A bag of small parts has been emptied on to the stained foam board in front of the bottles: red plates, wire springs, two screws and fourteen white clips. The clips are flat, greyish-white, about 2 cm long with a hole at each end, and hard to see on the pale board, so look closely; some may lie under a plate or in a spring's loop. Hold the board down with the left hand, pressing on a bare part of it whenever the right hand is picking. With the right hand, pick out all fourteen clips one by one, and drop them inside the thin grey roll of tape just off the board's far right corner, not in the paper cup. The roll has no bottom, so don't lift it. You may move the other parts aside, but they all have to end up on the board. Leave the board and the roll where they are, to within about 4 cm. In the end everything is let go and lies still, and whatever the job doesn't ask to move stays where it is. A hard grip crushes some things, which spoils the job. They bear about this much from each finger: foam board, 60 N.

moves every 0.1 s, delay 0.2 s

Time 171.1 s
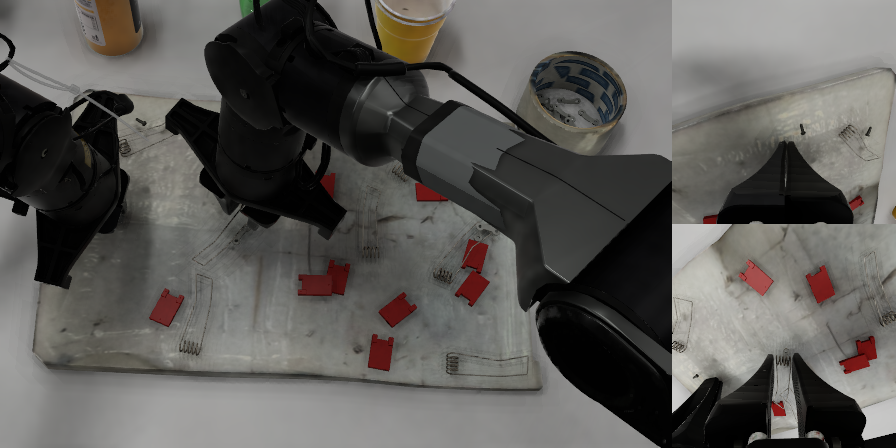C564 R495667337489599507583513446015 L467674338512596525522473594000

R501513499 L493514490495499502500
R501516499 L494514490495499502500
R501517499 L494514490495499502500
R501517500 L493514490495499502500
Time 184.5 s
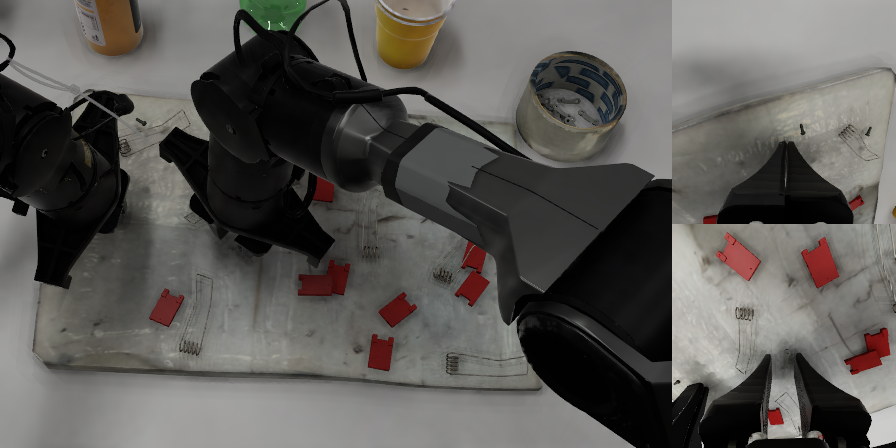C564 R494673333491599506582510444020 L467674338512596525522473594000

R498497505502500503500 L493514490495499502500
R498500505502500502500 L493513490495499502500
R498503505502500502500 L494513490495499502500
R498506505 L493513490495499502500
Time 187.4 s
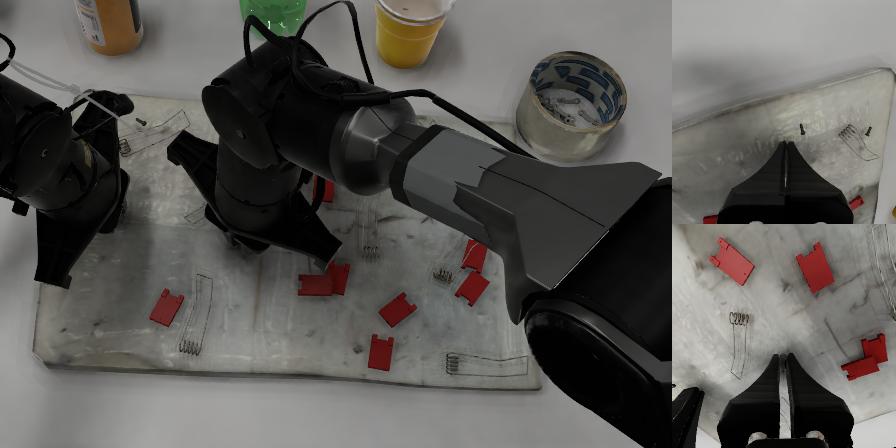C564 R495673333490599507582512444005 L467674338512596525522473594000

R499505503501500501495 L493514490495499502500
R499505503 L493514490495499502500
R499505503 L493514490495499502500
R499505503 L493514490495499502500
R499505503 L493514490495499502500
R499505503 L493514490495499502500
R499505503 L494514490495499502500
R499505503 L493514490495499502500
R499505503 L493514490495499502500
R499497502 L493514490495499502500
R499489502 L493514490495499502500
R507472505 L493514490495499502500
R515455508501498500495 L493514490495499502500
R538455520502493499495 L493514490495499502500
R557462532503488499495 L493513490495499502500
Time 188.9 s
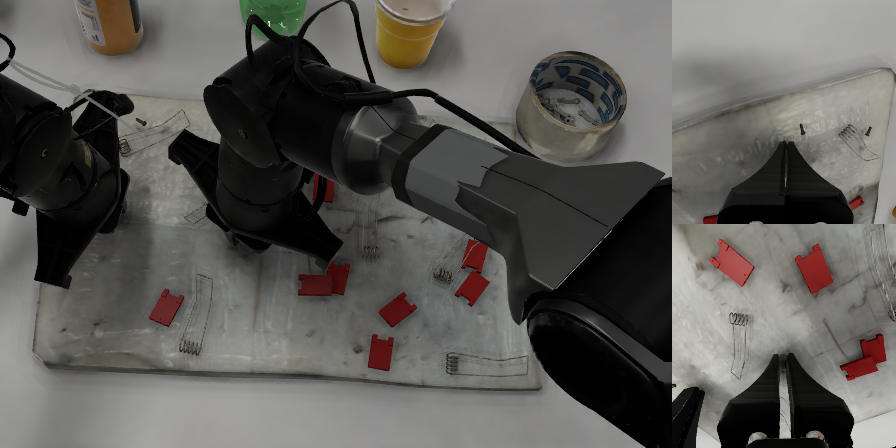C564 R496672333491599506582511445005 L467674338512596525522473594000

R572475539504483497495 L493513490495499502500
R578483539503480495495 L493513490495499502500
R577485537504478494495 L493512490495499502500
R576484537504476494495 L493512490495499502500
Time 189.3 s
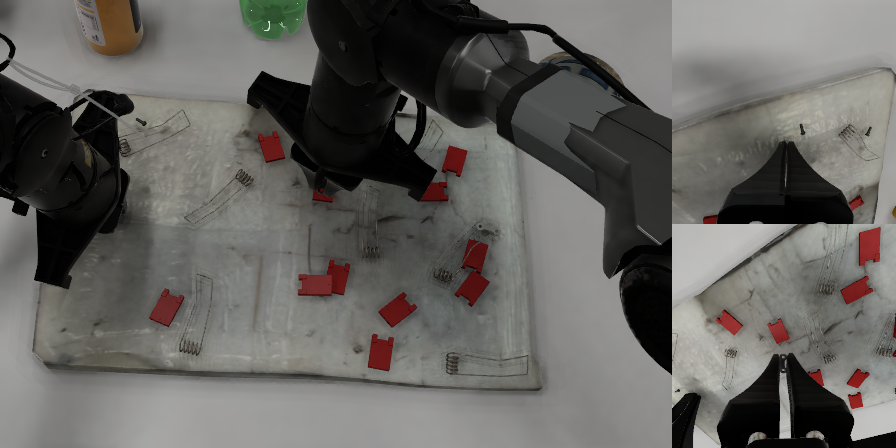C564 R514663343492599507589510455005 L467674338512596525522473594000

R576484538504476495495 L493512490495499502500
R577484538504477495495 L493512490495499502500
R576484540505481496495 L493511490495499502500
R575488540504484496495 L493511490495499502500
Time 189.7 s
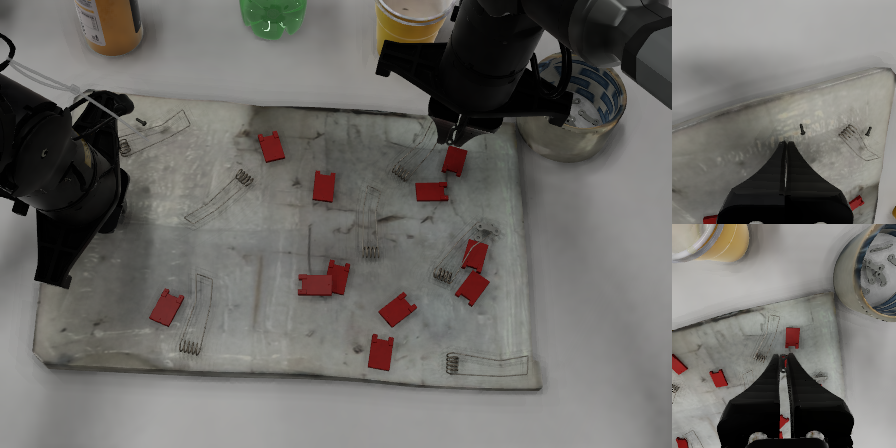C564 R539662355497600507597505478005 L467674338512596525522473594000

R557506530503489497495 L493511490495499502500
R540522521502494499495 L493511490495499502500
R519525512502497500495 L493511490495499502500
R507521508503498500495 L493510490495499502500
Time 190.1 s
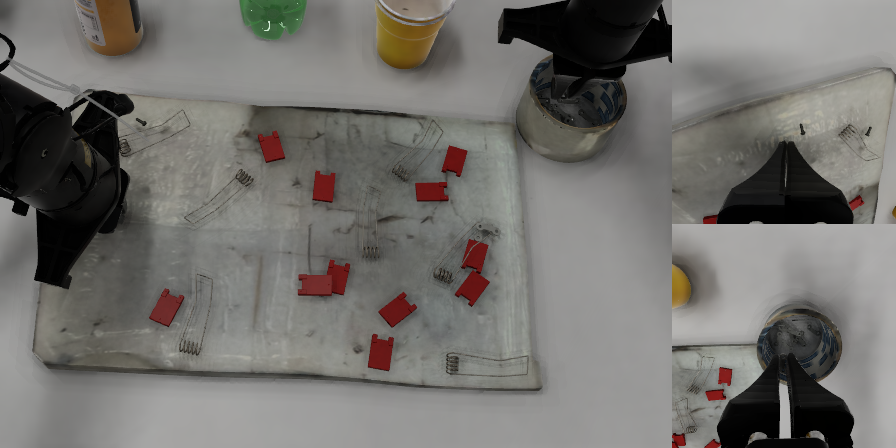C564 R562664366499600508600501493005 L467674338512596525522473594000

R501508506503499501514 L493510490495499502500
R500498506503499501510 L493510490495499502500
R500493506503499501507 L493510490495499502500
R500491506503500501500 L494510490495499502500
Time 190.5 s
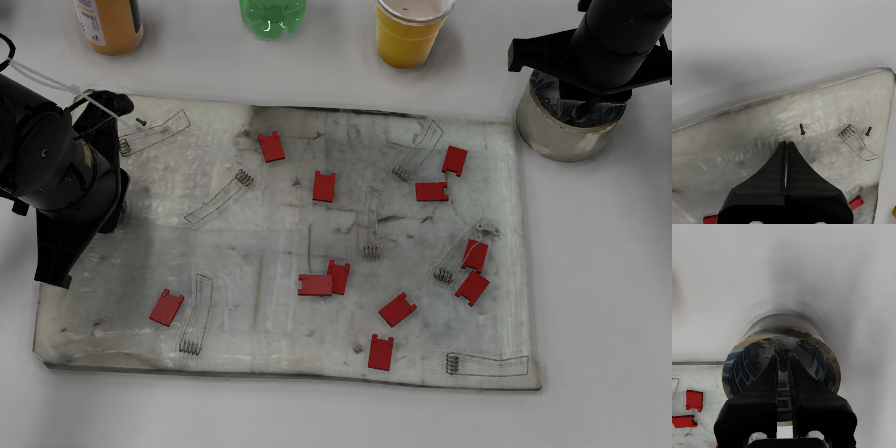C564 R565672367499600507600501495012 L467674338512596525522473594000

R500491506503500501500 L494510491496499502500
R500491506503500501500 L494510491496499502500
R500492506 L494510491496499502500
R500492505 L493510490495499502500
R500493504 L493510490495499502500
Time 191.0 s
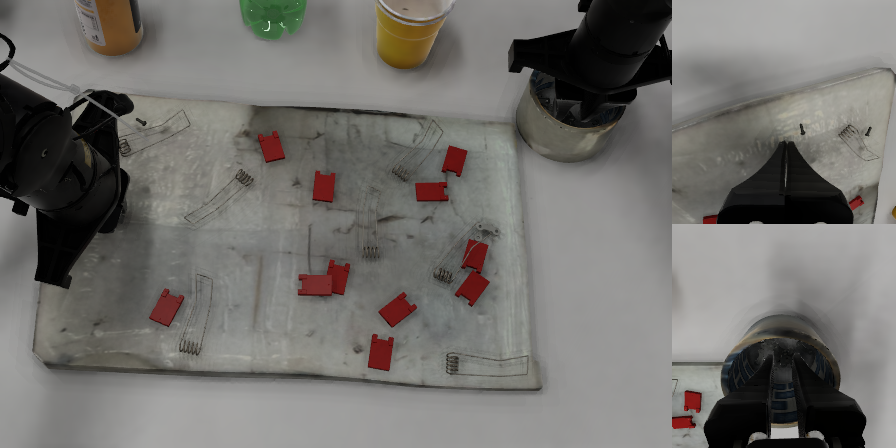C564 R565672367499600507600501496016 L467674338512596525521473594000

R500495502 L493510490495500502500
R499497501 L494510490495500502500
L494510490495500502500
L494510490496499502500
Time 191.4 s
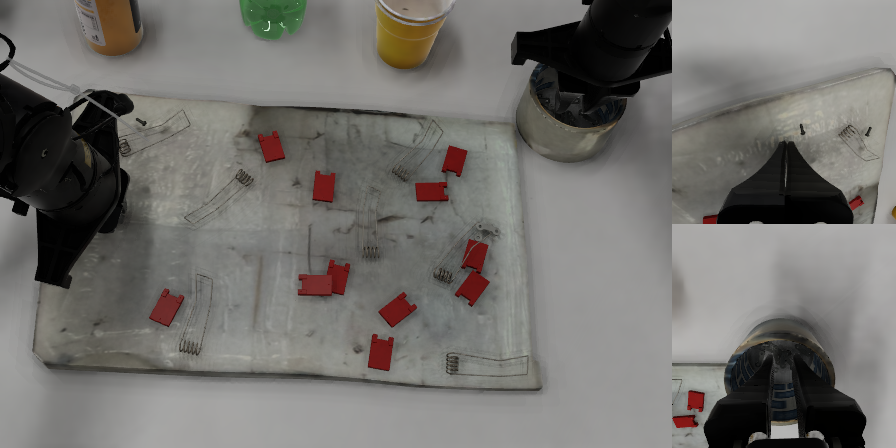C564 R565671368499600509600501496016 L467674338512596525521473594000

L494510491496499502500
R500491500500500500509 L494510490495499502500
R500482500500500500509 L493511490495499502500
R497470493499485499505 L493511490495500502500
R493463484497469498500 L494510490496500502500
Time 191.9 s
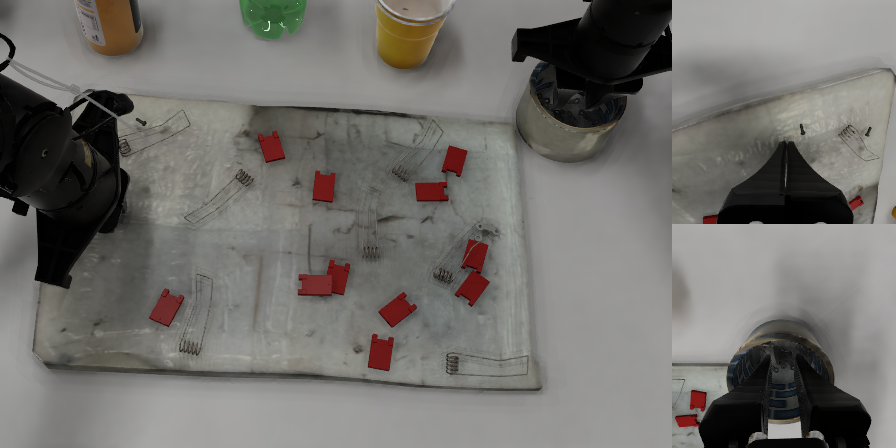C564 R565669369499599511600502496022 L467674338512596525521473594000

R488474474496455497494 L493511490495500502500
R483486467495448496494 L493511490495499502500
R480499463495445496500 L493511490495499502500
R479505462494443496500 L493511490495499502500
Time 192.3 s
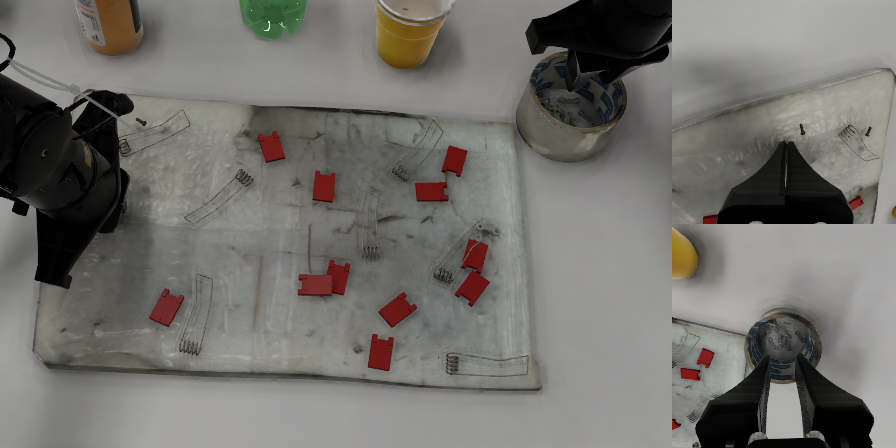C564 R564658365497599510596500528020 L467674338512596525521473594000

R480508463494443496500 L493511490495499502500
R481508465495443496500 L493511490495499502500
R481512464496444497500 L493511490495499502500
R482515463496444497500 L493511490495499502500
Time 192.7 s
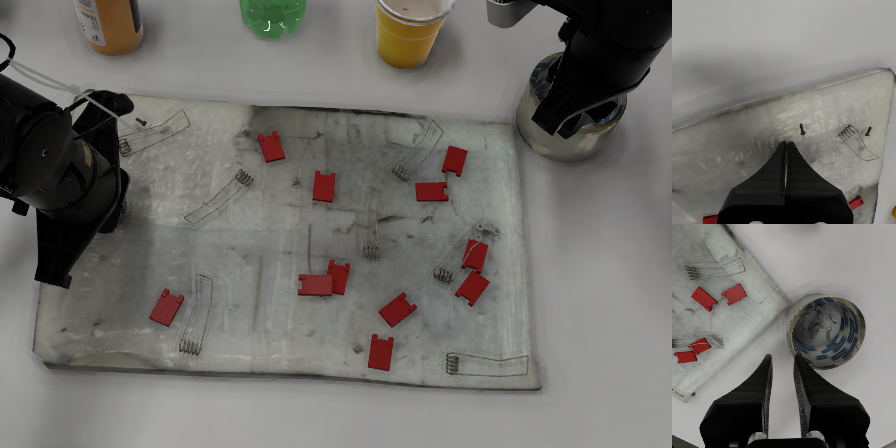C564 R559658354497600502562501579019 L467674338512596525521473594000

R483520464497450497500 L493512490495499502500
R483523466497457497500 L493511490495499502500
R486522474498473498500 L493511490495499502500
R489521482499486498500 L493512490495499502500
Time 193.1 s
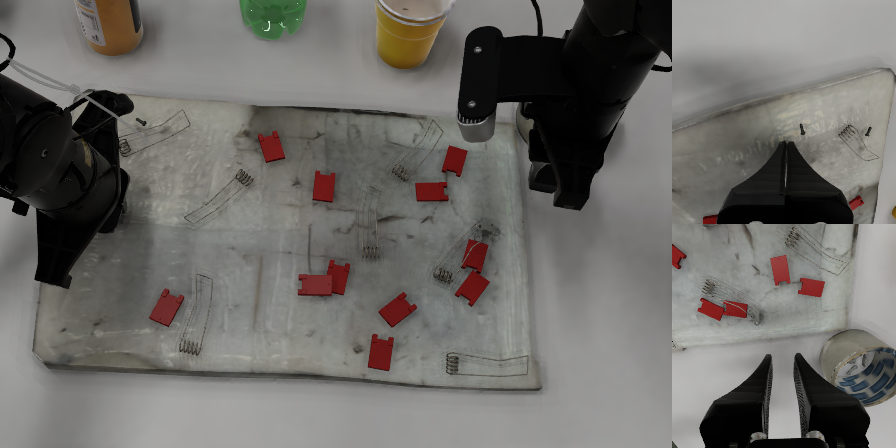C564 R554663343498600497508503600019 L467674338512596525521473594000

R494514490499494498500 L493512490495499502500
R497508494 L493512490495499502500
R500505495 L493512490495499502500
R500505495 L493512490495499502500
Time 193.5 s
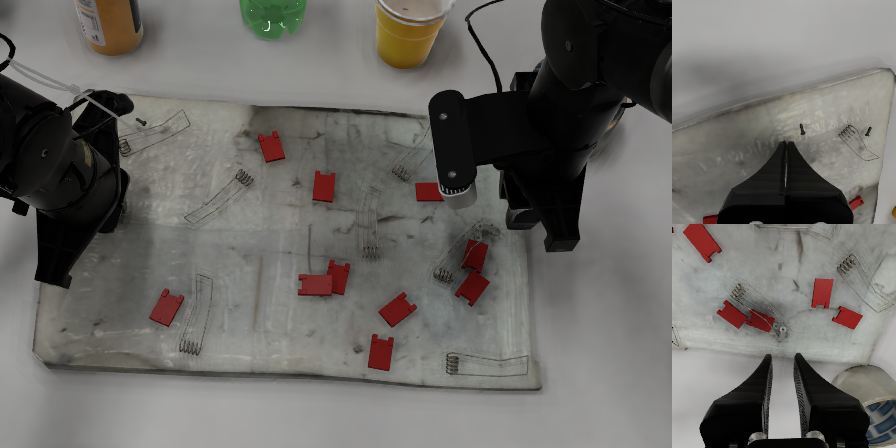C564 R550667339499600497490503599019 L467674338512596525521473594000

R501505495 L493512490495499502500
R501505494 L493512490495499502500
R501505495 L493512490495499502500
R500504496 L493512490495499502500
R500503498 L493512490495499502500
R500502499 L493513490495499502500
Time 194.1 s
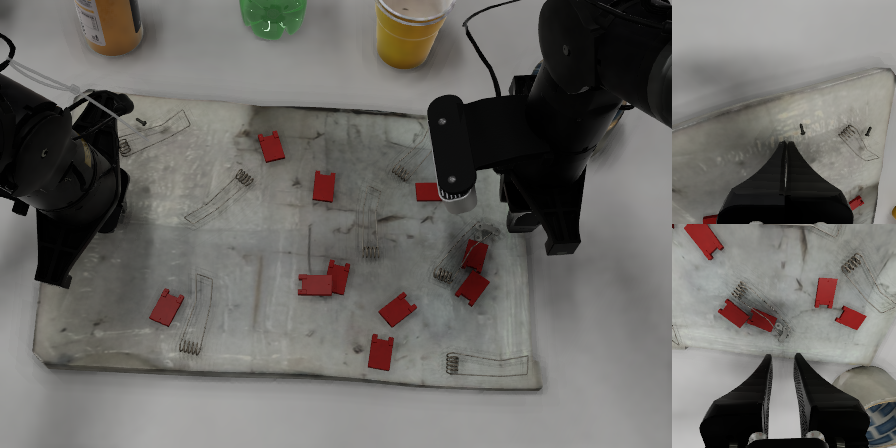C564 R550668338500600496489504599019 L467674338512596525521473594000

L493513490495499502500
L493513490495499502500
L493513490495499502500
L493513490495499502500
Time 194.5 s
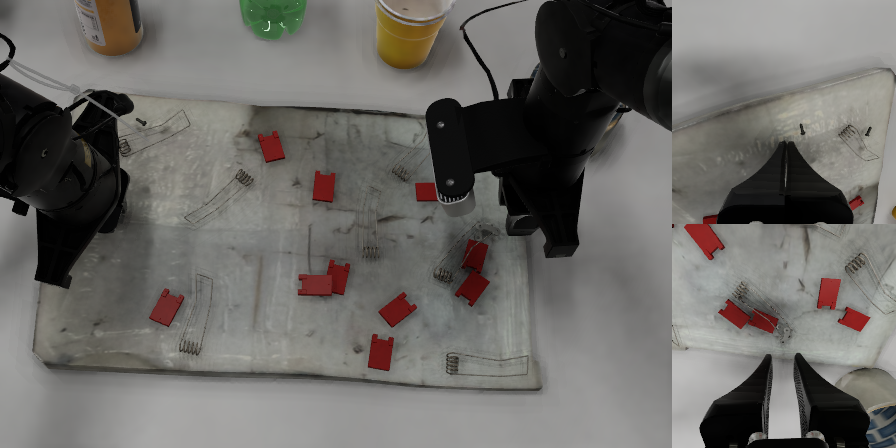C564 R550668338501600496489504599019 L467674338512596525521473594000

R497505499500501501500 L493513490495499502500
R494511498 L493513490495499502500
R495514498 L493513490495499502500
R496515500 L493514490495499502500
R498512501 L493514490495499502500
R499510501 L493514490495499502500
R499505501 L493514490495499502500
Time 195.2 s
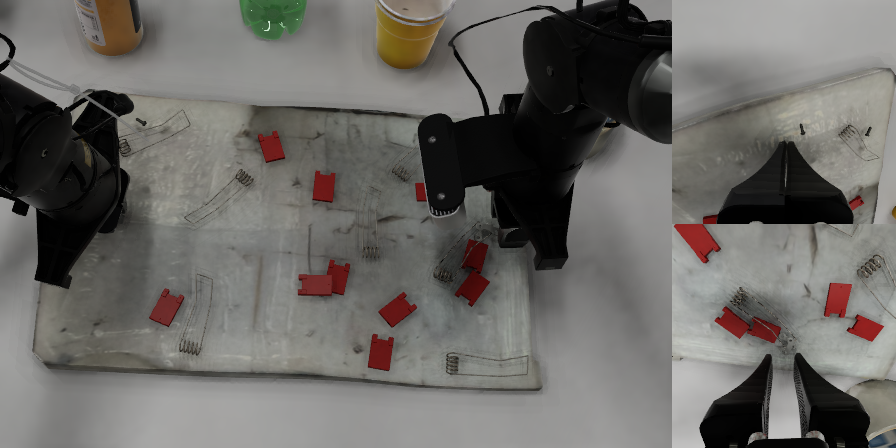C564 R549673337501600495489505599019 L467674338512596525521473594000

R499502501 L493514490495499502500
L493514490495499502500
L493514490495500502500
L493514490495500502500
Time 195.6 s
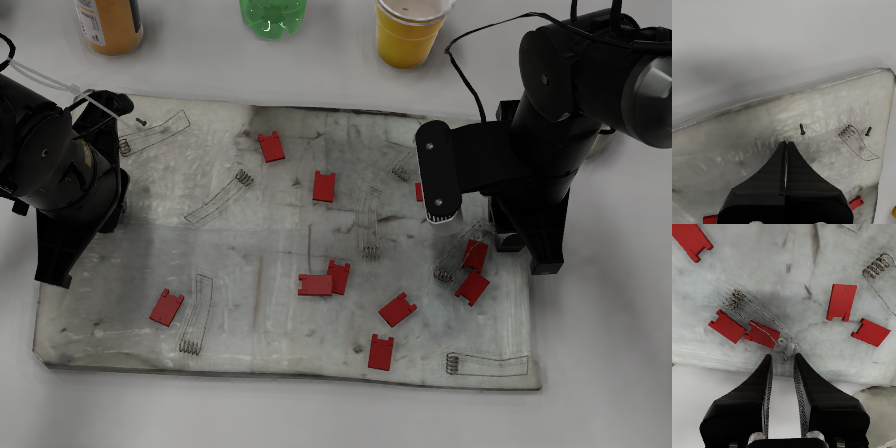C564 R549675337500600495489505599019 L467674338512596525522473594000

L493514490495499502500
L494514489495499502500
L494514489495499502500
L493515490495499502500
L493515490495499502500
R499501500 L493515490495499502500
L493515490495499502500
R499501500500500500481 L493515490495499502500
R500501499500501500481 L493515490495499502500
R500501499500500500493 L493515490495499502500
R500501499500500500493 L494515490495499502500
R500500499500500500493 L493515490495499502500
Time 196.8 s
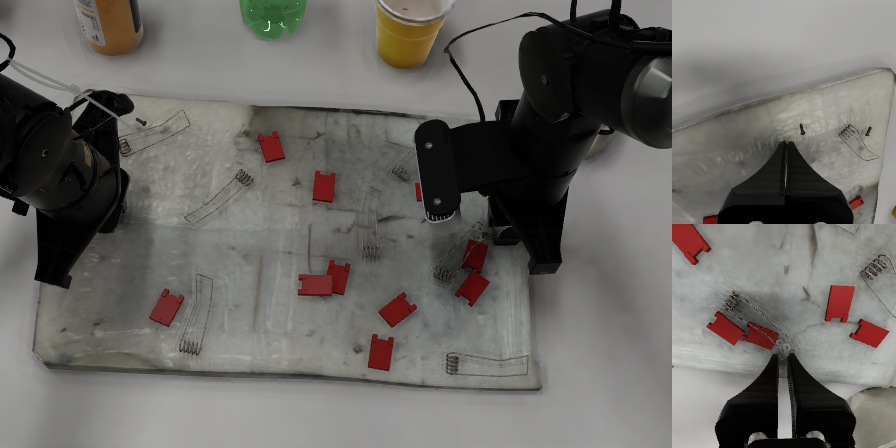C564 R549675337500600496490504599007 L467674338512596525522473594000

R500496499 L493515490495499502500
R500492499 L494515490495499502500
R500483499 L493515490495499502500
R499474500 L493515490495499502500
R499473501 L493515490495499502500
R499475502 L494515490495499502500
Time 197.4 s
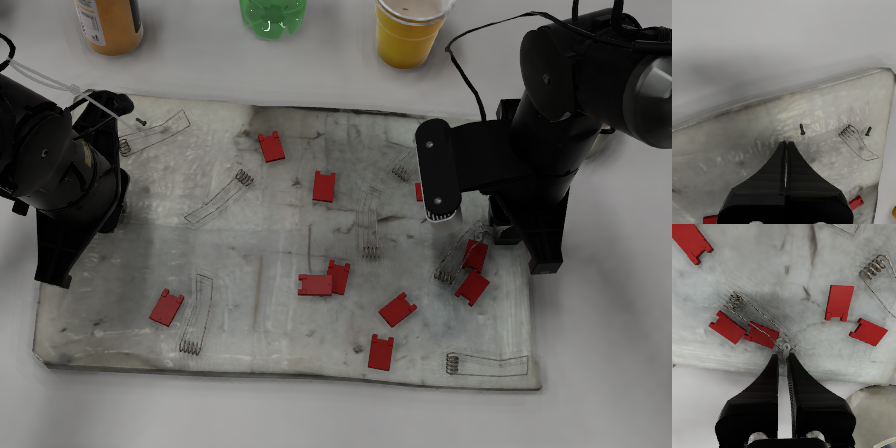C564 R549673337500600496490504599007 L467674338512596525522473594000

R500483501 L493515490495499502500
R500489501 L493515490495499502500
R500492501 L493515490495499502500
R500493502 L493515490495499502500
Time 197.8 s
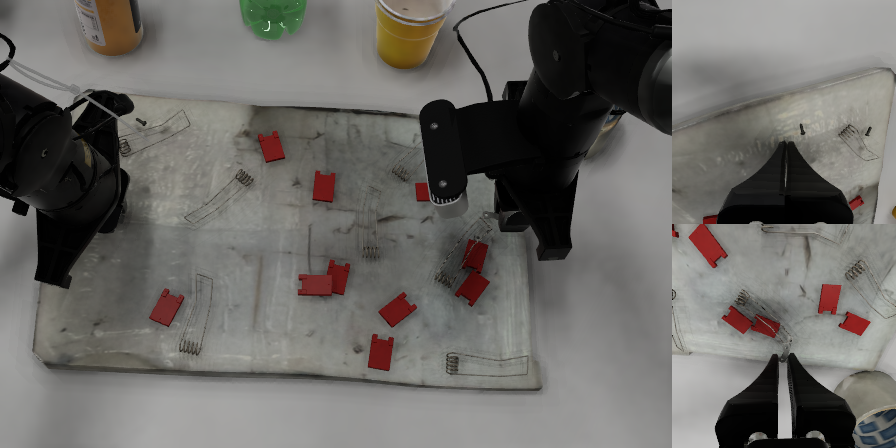C564 R549668337500600496490504599007 L467674338512596525522473594000

R499493502 L493515490495499502500
R499493502 L494515490495499502500
R500494501 L493515490495499502500
R500497501 L493516490495499502500
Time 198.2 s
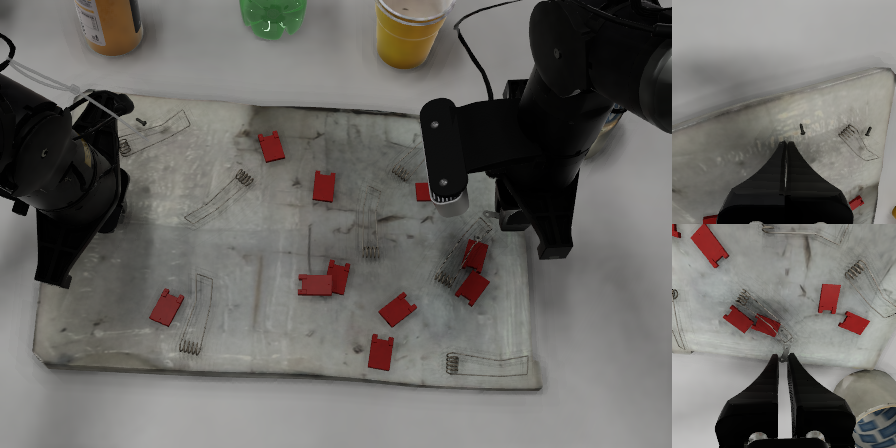C564 R549667337500600496490504599007 L467674338512596525522473594000

L494516490495499502500
L493515490495499502500
L493515490495499502500
L493515490495499502500
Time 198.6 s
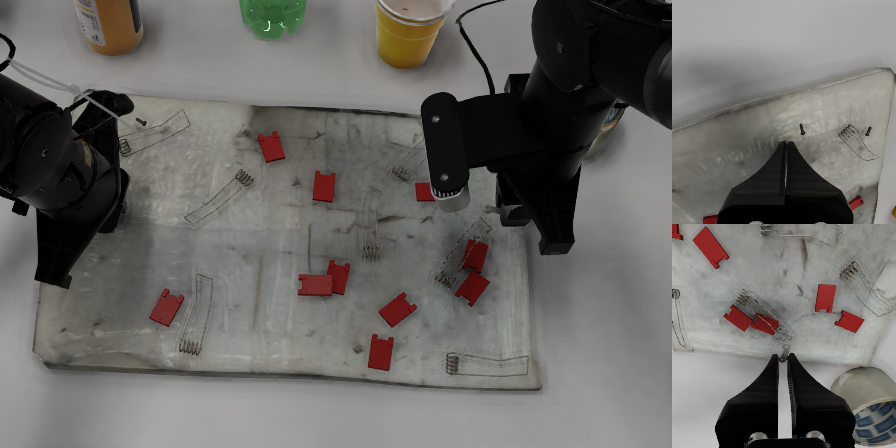C564 R549666338500600496490504599007 L467674338512596525522473594000

R503497505500505500493 L493515490495499502500
R507493511500510500493 L494515490495499502500
R512489520501523501493 L493515490495499502500
R519488527502535502493 L493515490495499502500
R524489532502547502493 L493515490495499502500
R525490534502553503493 L493515490495499502500
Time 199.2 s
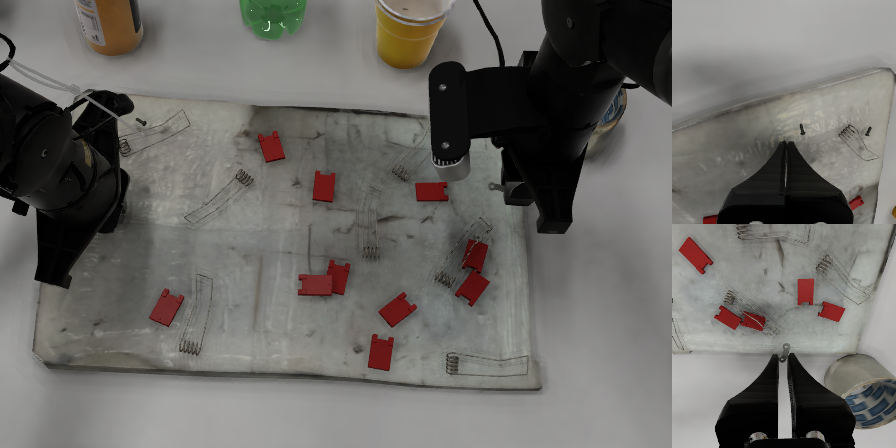C564 R550663342499600498504502600007 L467674338512596525522473594000

R525494534502557503493 L493515490495499502500
R525496534502558503493 L493515490495499502500
R526501536502558503493 L494515490495499502500
R528505538502558503493 L494515490495499502500
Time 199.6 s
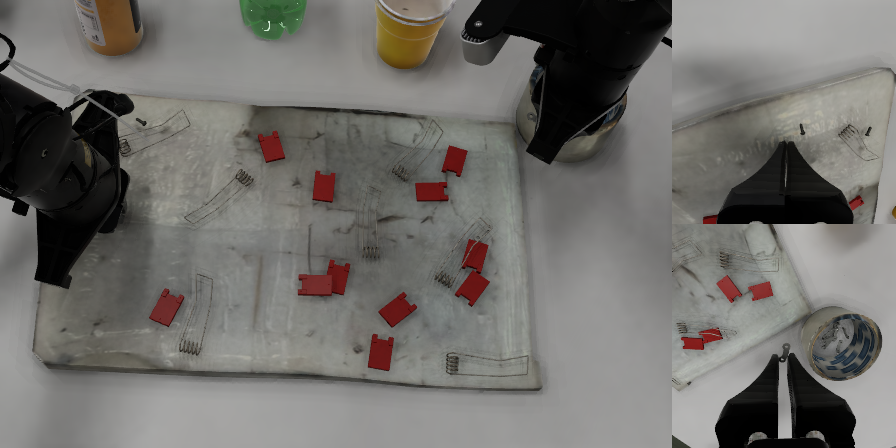C564 R556658353496600504558499582007 L467674338512596525522473594000

R525521532502548502493 L493514490495499502500
R521536525501538501493 L493515490495499502500
R514539514500521500493 L493515490495499502500
R509534510501510500493 L493514490495499502500
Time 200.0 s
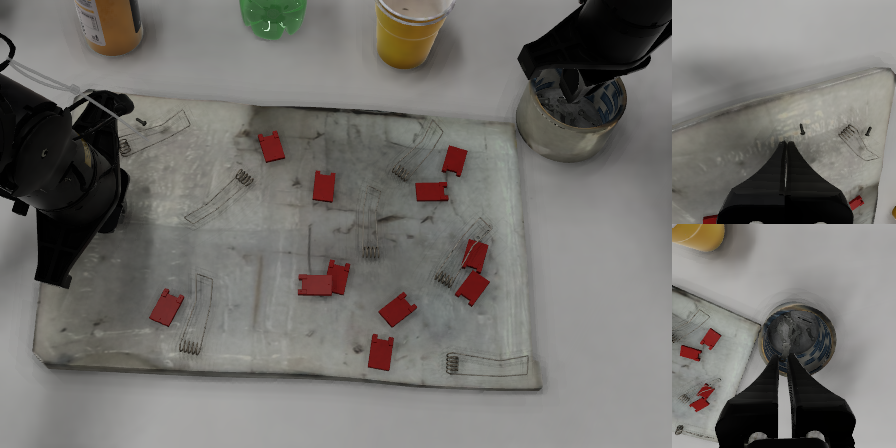C564 R563661364497600508594500534007 L467674338512596525522473594000

R507520506502503499514 L493514490495499502500
R506511503501501499509 L493514490495499502500
R506507502501501499505 L493514490495499502500
R506506501 L493514490495499502500
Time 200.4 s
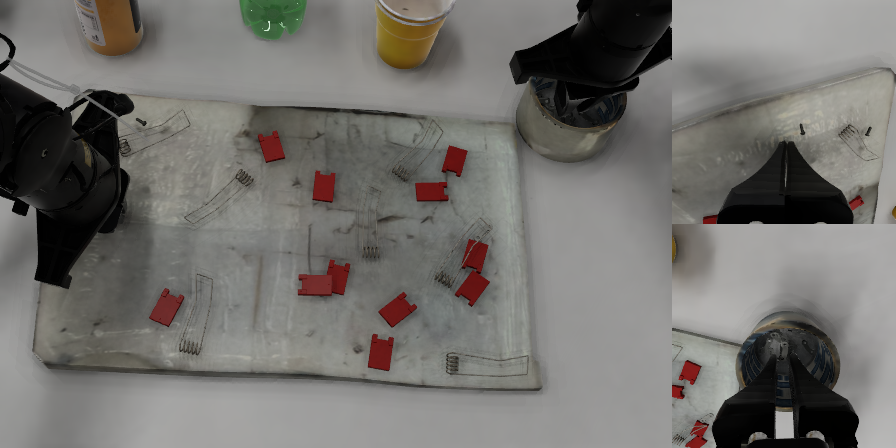C564 R564669366497600509598501522013 L467674338512596525522473594000

R506506501 L493514490495499502500
R506506501 L493514490495499502500
R505504501 L493514490495499502500
R503503500 L493514490495499502500
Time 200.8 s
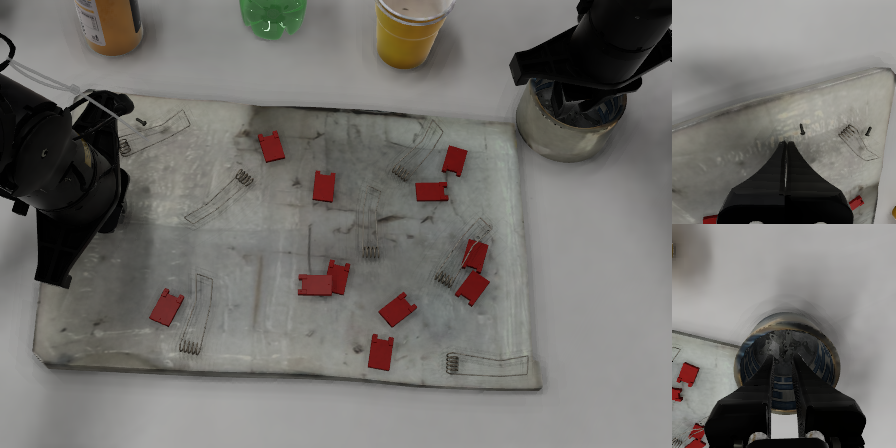C564 R564670366497600509598501522015 L467674338512596525522473594000

R502502500 L493514490495499502500
L493514490495499502500
L493514490495499502500
L493514490495499502500
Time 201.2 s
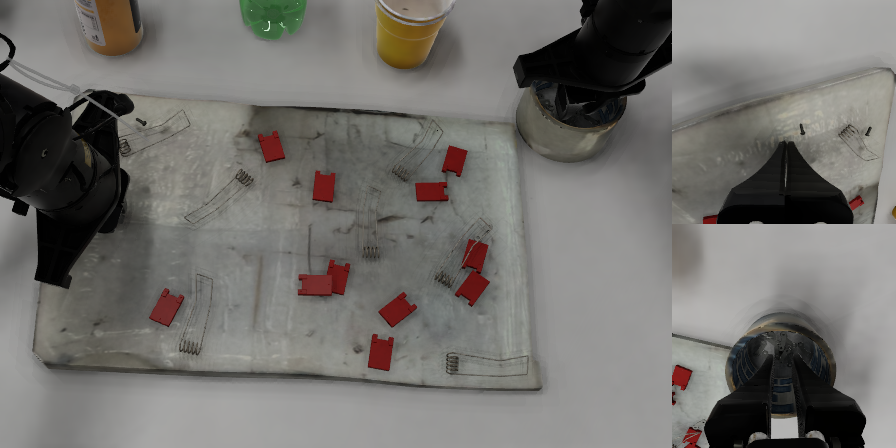C564 R565671367498600509598500521015 L467674338512596525522473594000

L493514490495499502500
L493514490495499502500
L493514490495499502500
R500492500 L493514490495499502500
R500484500 L494514490495500502500
R494470492499505501500 L493514490495499502500
R488455484499511502500 L493514490495499502500
R473463466498522503508 L493514490495499502500
R459477451497530505508 L493514490495499502500
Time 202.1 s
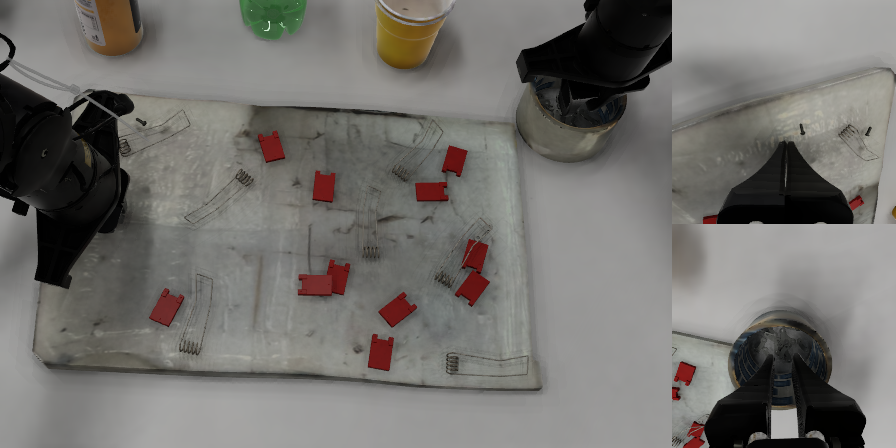C564 R565667366498600509598500518015 L467674338512596525522473594000

R451496439495537506500 L493514490495499502500
R449504437495542507500 L493514490495499502500
R451508440497541507500 L493514490495499502500
R452509443497539507500 L493513490495499502500
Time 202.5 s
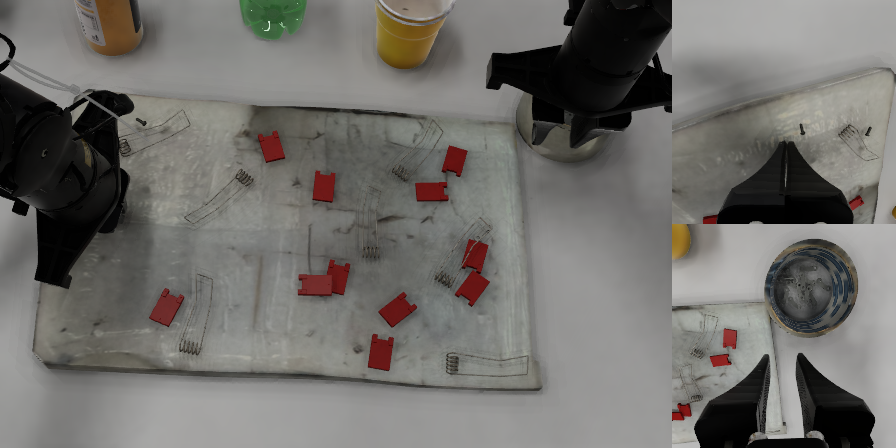C564 R555660350498600505599502485023 L467674338512596525522473594000

R458512452499529506500 L493514490495499502500
R464513459499520505500 L493513490495499502500
R474512473500510503500 L493514489495499502500
R481510484501505502500 L493513490495500502500
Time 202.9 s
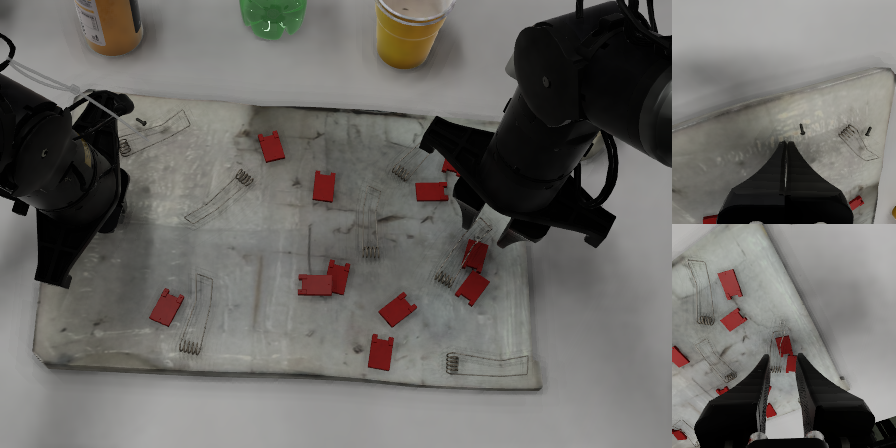C564 R541665331496600503585505447023 L467674338512596525522473594000

R488505493 L493513490495499502500
R492501496 L493513490495499502500
R495499497 L494513490495499502500
R497499497 L493513490495499502500
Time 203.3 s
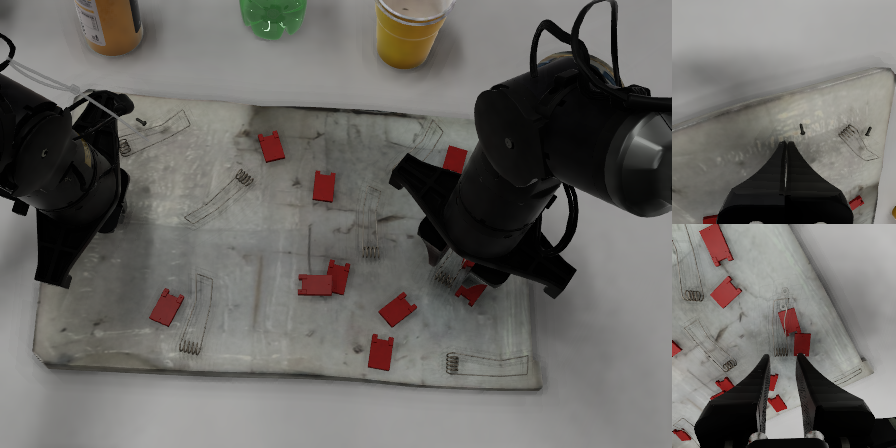C564 R536668326494600504581507442023 L467674338512596525522473594000

R497499498 L493513490495499502500
R497499498 L493513490495499502500
R498499498 L493513490495499502500
R498499498 L493513490495499502500
R499499499 L493513490495499502500
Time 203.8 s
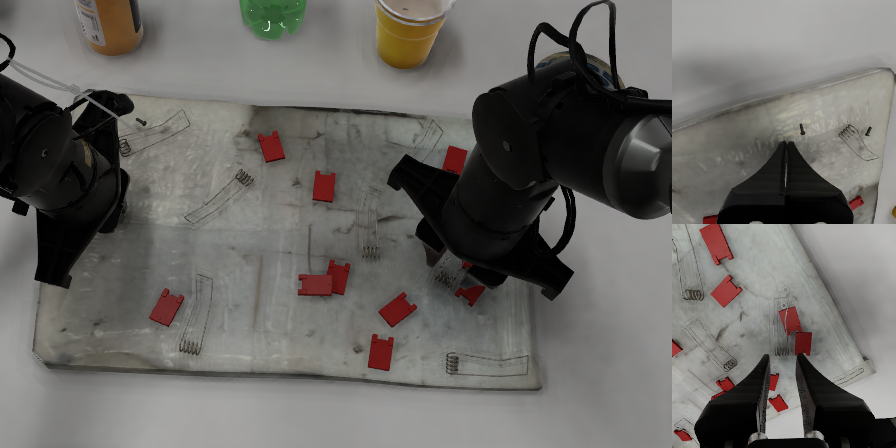C564 R536668326494600504581507442023 L467674338512596525522473594000

L493513490495499502500
L493513490495499502500
L493513490495499502500
L493513490495499502500
L493513490495499502500
L493513490495499502500
L493513490495499502500
R498504500499498500500 L493513490495499502500
R496508501499497500500 L493513490495499502500
R496512501 L493513490495499502500
R497515502 L493513490495499502500
R498515502 L493513490495500502500
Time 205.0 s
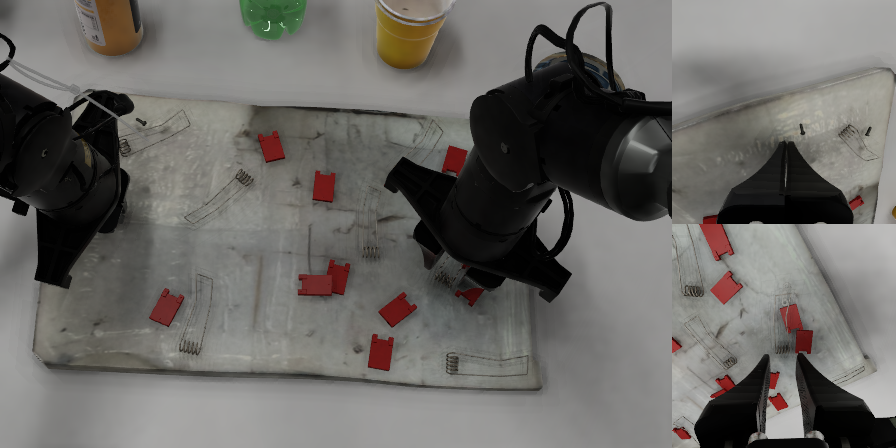C564 R535669326494600504582507443023 L467674338512596525522473594000

R499514500 L493513490495499502500
R500510499 L493513490495499502500
R500507499 L494513489495499502500
R500505499 L493513490495499502500
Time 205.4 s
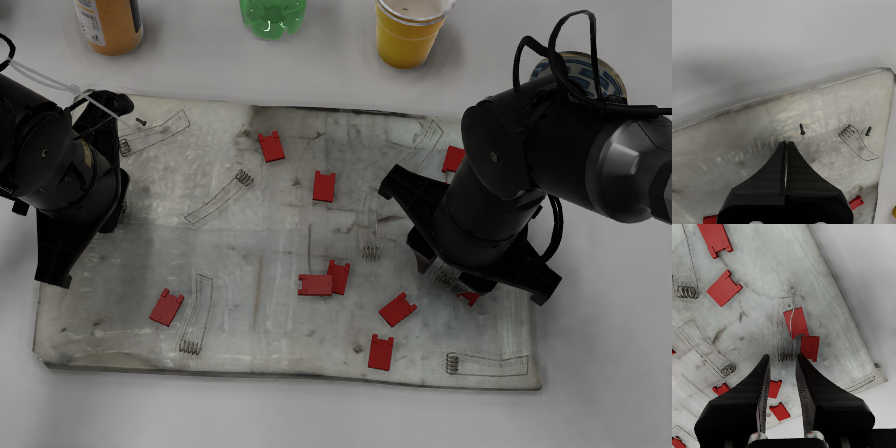C564 R535672326493600504582508443023 L467674338512596525522473594000

R500505499 L493513490495499502500
R500505499 L493513490495499502500
R500505499 L493513490495499502500
R500503500499499500483 L493513490495499502500
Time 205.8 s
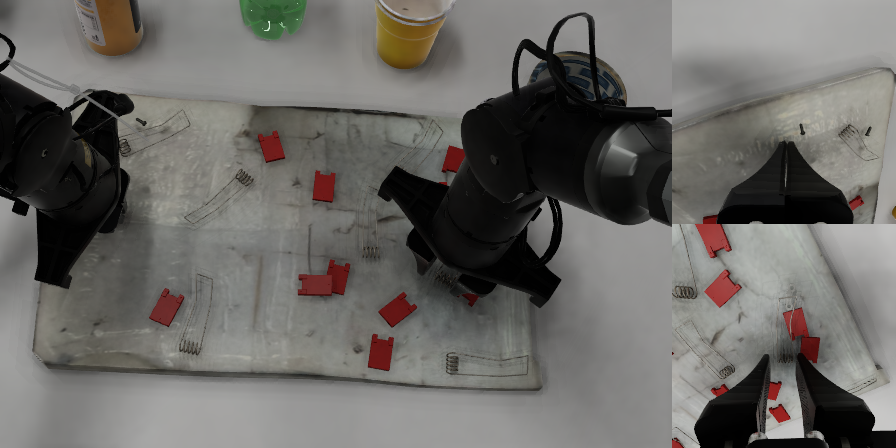C564 R535673326493600504582508443023 L467674338512596525522473594000

R500502500500499500483 L493513490495499502500
R500501500500499500493 L493513490495499502500
L493513490495499502500
L493513490495499502500
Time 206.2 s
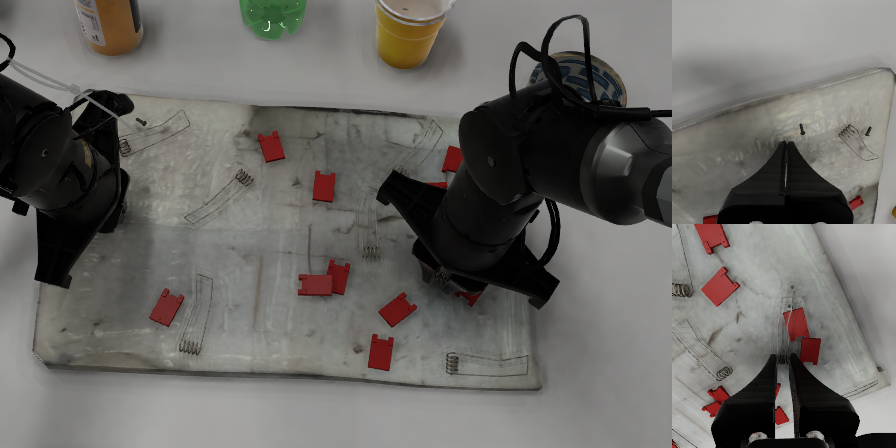C564 R534673326493600504583507444010 L467674338512596525522473594000

L493513490495499502500
R500496500 L493513490495499502500
R500491500 L493513490495499502500
R500481500 L493513490495499502500
R499471501 L493513490495499502500
R499470502 L493513490495499502500
R499473502 L493513490495499502500
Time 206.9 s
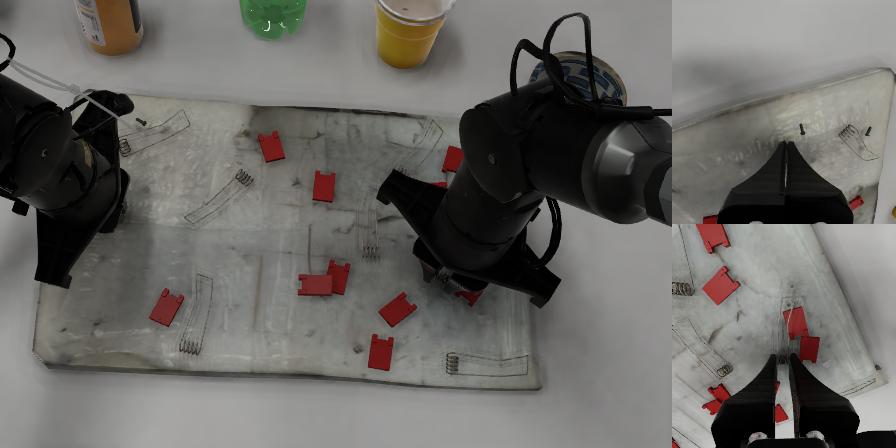C564 R534672326494600503583507444010 L467674338512596525522473594000

R500482501 L493513490495499502500
R500488501 L493513490495499502500
R500492501 L493513490495499502500
R500493501 L493513490495499502500
